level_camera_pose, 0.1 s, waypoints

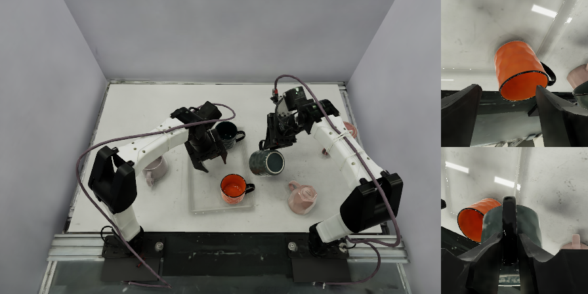R 157 760 462, -40 87 30, 91 36 20, 14. L -26 821 425, 23 97 10, 90 -25 37, 60. Camera 962, -1 86 51, 100 1 0
R539690366460587530591536520014 L493705356523597510590475537060

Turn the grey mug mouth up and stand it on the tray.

R533680370434557549575553539000 L493696361556582490575454547061
